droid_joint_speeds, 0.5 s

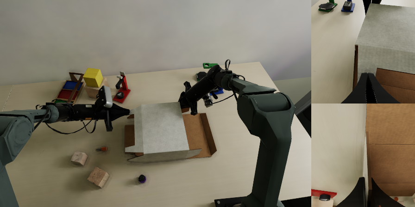R joints 1 131 -89 39 61 69, 426 -173 73, 1 56 -83, -100 0 -1, 3. L joints -8 128 -67 89 -60 -39, 397 50 109, 17 -90 -41, -98 -18 -1, 0. Camera 4 -34 723, 57 -5 -82, -9 -100 0

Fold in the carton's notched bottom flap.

[0.00, -0.01, 0.01, 0.00, -0.02, 0.00, 1.00, -0.25, 0.23, -0.15, -0.27, 0.11, 0.10, 1.00]
